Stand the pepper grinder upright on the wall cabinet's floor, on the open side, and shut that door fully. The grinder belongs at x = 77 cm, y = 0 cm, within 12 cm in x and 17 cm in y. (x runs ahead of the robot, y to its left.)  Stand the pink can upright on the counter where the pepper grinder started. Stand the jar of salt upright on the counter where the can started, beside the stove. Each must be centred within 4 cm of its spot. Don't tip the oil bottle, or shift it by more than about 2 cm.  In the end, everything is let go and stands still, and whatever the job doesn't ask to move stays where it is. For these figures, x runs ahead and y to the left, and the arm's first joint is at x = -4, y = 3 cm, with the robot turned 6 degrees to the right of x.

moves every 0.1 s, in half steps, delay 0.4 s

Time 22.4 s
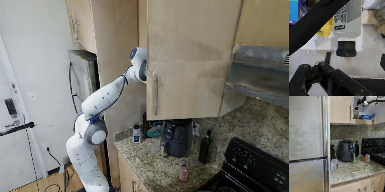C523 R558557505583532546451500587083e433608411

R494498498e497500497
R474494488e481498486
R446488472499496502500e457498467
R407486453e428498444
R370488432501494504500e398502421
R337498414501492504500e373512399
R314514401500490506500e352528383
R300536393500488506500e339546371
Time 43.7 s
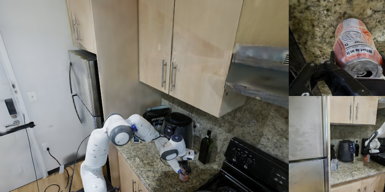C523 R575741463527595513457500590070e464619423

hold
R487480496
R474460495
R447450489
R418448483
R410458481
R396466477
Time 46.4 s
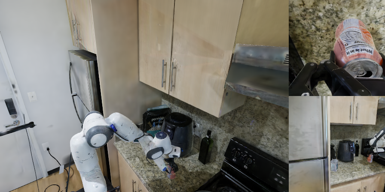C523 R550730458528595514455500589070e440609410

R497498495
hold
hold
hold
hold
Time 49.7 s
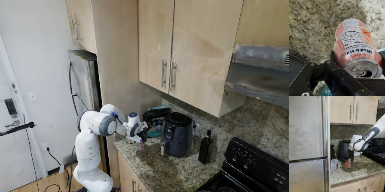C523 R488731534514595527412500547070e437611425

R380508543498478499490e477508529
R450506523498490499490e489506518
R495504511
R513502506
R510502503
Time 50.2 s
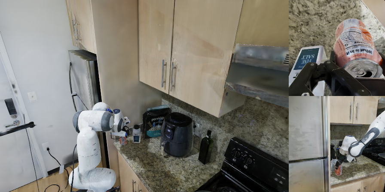C523 R447732551506595530402499522070e431612432

R503502503
R499502504
R499502504
hold
hold
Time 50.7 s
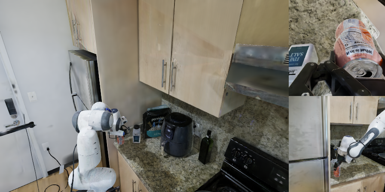C523 R444732553506595530402500520070e430613433

hold
hold
hold
R491512504
R483522508
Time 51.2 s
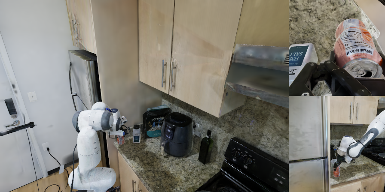C523 R444733554506595530402500519070e430613434

R478530512
R479530517
R483522516
R489520516506504502490
R492518512506504502490
R495518511506504502490
R493520509504506501490
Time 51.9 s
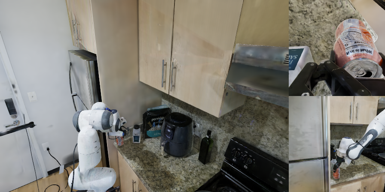C523 R441736554506596528401501517070e429614437

R493520509504506501490
R493516509506504502490
R493508509506504502490
R496504507506504502490
R495504505504504501490
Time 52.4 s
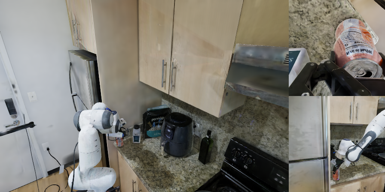C523 R441740555506596528401501517070e429615439

R495504505504504501490
R495504505504504501490
R497504503
R498504501
R499504498
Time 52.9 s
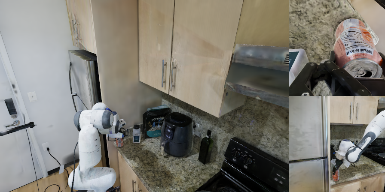C523 R440741555506596529401501517070e429616441

R499504498
R499504496
R499504496
R500504494
R502504494
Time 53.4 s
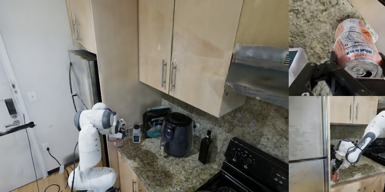C523 R440741557506595530402500519070e429616441

R502504494
R502504494500500500518
R502504494500500500518
R502504494500500500518
R502500499500500500511
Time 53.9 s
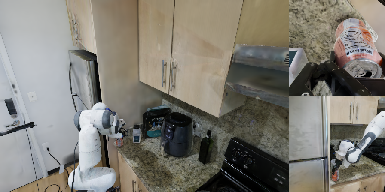C523 R440741557506595531402500519070e429616441

R503492503
R503488505
R503488505
R501488504
R501490502
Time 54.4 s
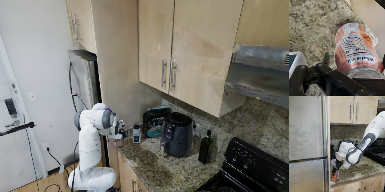C523 R439743555506595530402500519088e429616441

R500490500
R501494498
R499496496
R498468485
R496438476
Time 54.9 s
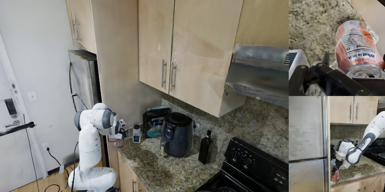C523 R440742556506595531402500519087e429616441

R503400468498502501500
R511372462498504501500
R536386477498508501500
R558412494498512501500
R575444513496516501500
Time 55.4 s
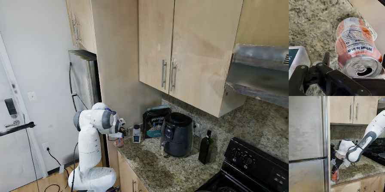C523 R440737556506595531402500519087e429615438

R562476517496512501500
R562488530496512501500
R564490537496512501500
R574488546496514501500
R560494544496512501500
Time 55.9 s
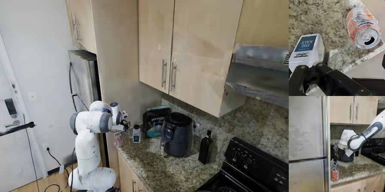C523 R448717554507595530403500525087e431610426

R564494547495512503500
R563494549495512503500
R565492550496514505500
R559494548496512505500
R550498543496510505500
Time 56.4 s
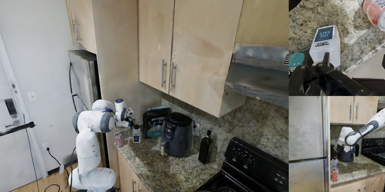C523 R461712558511595529405501532087e432611429

R539502540497506503500
R529504537497504503500
R522506533
R517506528496502505500
R516508525496502505500
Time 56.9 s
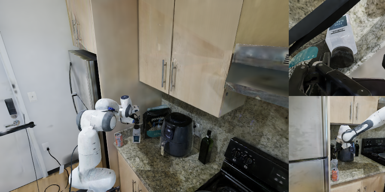C523 R473708563513596527408501540087e434613434

R516508525
R514508525499502504500
R514510525
R509512521
R503514520
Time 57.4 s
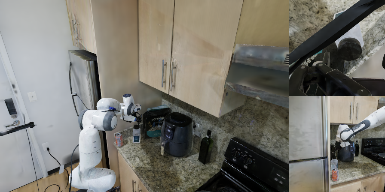C523 R478706565513596525410501543087e435615438

R499514516
R496514515
R496514513
R496514513
R498514514
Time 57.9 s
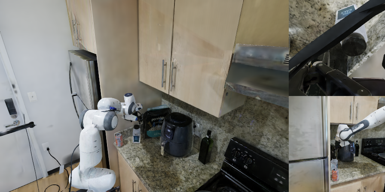C523 R480706567514596525410501544087e435615439

R499510510
R498506508
R495500503
R496496499
R497496497
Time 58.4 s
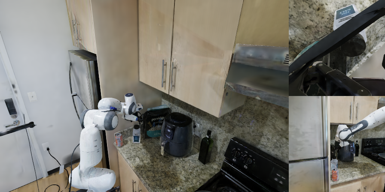C523 R480707568512596525410500544087e435616441

R499496496
R500498494
R499498496
R499498496
R499498496
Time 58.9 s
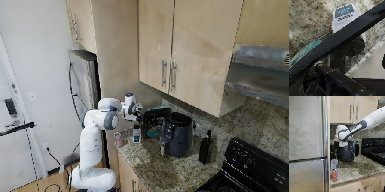C523 R480708569512596525410500543087e435617442

R499498496
R497498495
R499498496
R499498496
R499500496
R499502496
R499502496
R499502498
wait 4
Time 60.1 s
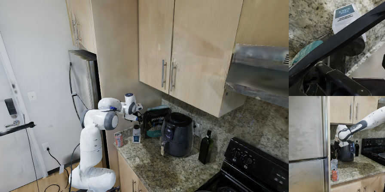C523 R480707569512596525410500544087e435617442

R504528509500500500490
R509558519500500500490
R510558522500500500493
R515574529
R519580535
R519574535
R517566534
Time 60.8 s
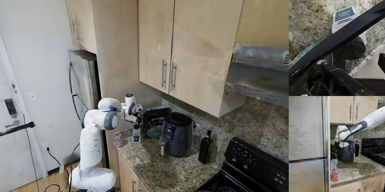C523 R479710568511596524410500544077e435617443

R513542529502500499460
R509524526502500499460
R508510523504500499460
R508504523504500499460
R508504523504500499460
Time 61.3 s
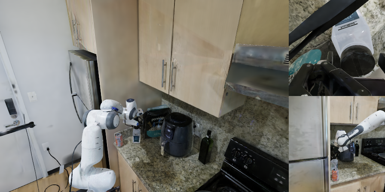C523 R481722570511597523410500544076e436620448

R509504521502500499460
R509504521502500499460
R507504519502500499460
R506504516
R504504509
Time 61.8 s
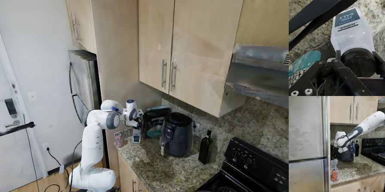C523 R481724571512597523410500544053e436621450

R501504504
R500504500
R496482478
R493460459
R489452430
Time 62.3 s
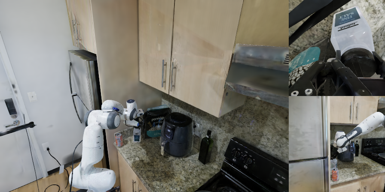C523 R482724573512596525410500544053e437622451

R482448401
R481442378
R483444391
R480444386
R478448386
R476452385
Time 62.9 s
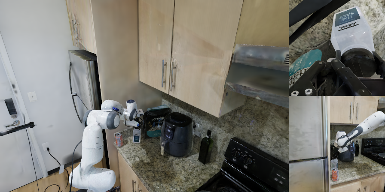C523 R482723569512596524410500544053e436620448

R479456392
R478458400
R481460413
R484462425
R485464435
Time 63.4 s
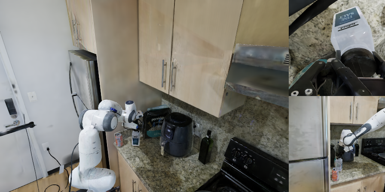C523 R480719554511597523410500543053e435614435

R487466442
R489468449
R491468452
R492468454
R494468455
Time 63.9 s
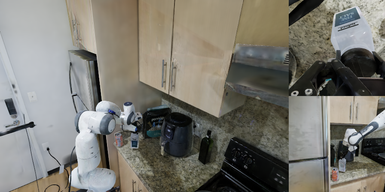C523 R478717544511597523410500543053e435611425

R495468459
R495470465
R496472470
R495472474
R497472474
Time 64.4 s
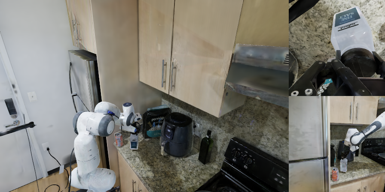C523 R477717540511597523410500543053e434610421

R496472476
R496472478
R494474486
R492480491
R494490498
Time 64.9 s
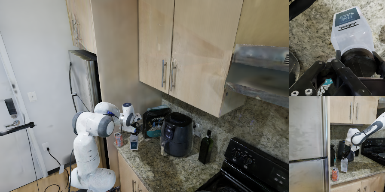C523 R477716538512597523410501543053e434609419

R496498501
R499504504
R503506505
R503504505
R505504505
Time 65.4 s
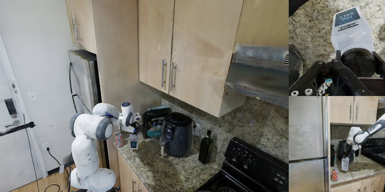C523 R476712536512596525410500544053e434609413

R505504505
R517504499498502499490e502500509
R554504480498510499490e504500501
R608502448500520500490e507500491
R666502406500532500490e505500481
R708504360500540500490e504498470
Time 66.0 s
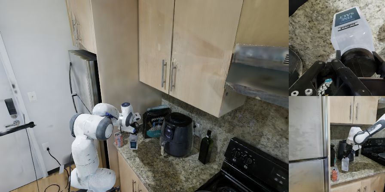C523 R476713535512596525410500544053e434608413

R725506316500546500490e501498461
R653502358500532500490e495498465
R639500340502534501490e489498457
R628498320504536499490e482498455
R634498284504542499490e474498451
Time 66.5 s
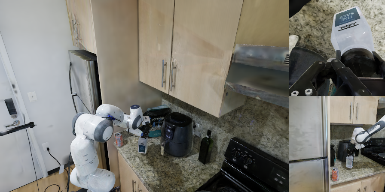C523 R502714522516596521420501560053e435609412

R627498264504544499490e470498452
R601496277505540497490e465498455
R565496323507532498490e467498464
R530494386507520496490e470498473
R507494448507508496490e476500483
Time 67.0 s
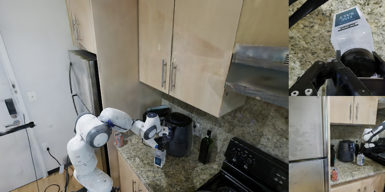C523 R534716486521597514441502580053e436608407

R493492488507500496490
R490492506505496497490
R491492508505496497490
R492492506505496497490
R493492504505498497490
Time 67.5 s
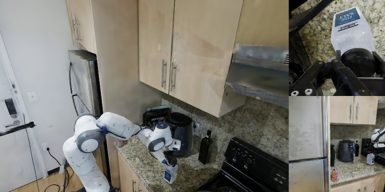C523 R547717456523597509457502590053e433608402

R495492503505498497490
R496494499
R497496497
hold
hold
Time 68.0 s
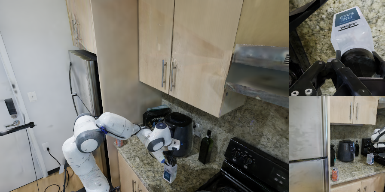C523 R546716457524597510457501590053e432608402

hold
R503502503
R503502503
hold
R531506507
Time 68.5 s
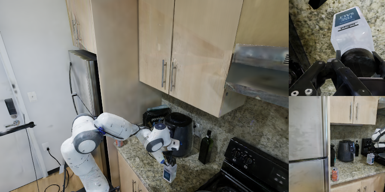C523 R545716457525596512456500590053e431608401

R558508514
R586512518
R609516520
R616522523
R620524526
R621526528
R609524527
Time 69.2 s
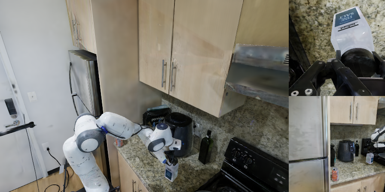C523 R550715458525596514456499590053e434608404

R592532522
R574540517
R551538510
R534534504
R525526501
